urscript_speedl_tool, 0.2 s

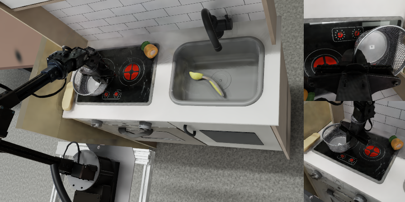R -480 640 342, -27 96 4, -95 -27 17, 4. Camera 700, -42 84 33, 89 45 0

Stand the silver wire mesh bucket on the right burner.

speedl(in_tool([-0.004, -0.001, -0.002, 0.00, 0.00, 0.00]), a=5)
rq_move(255)
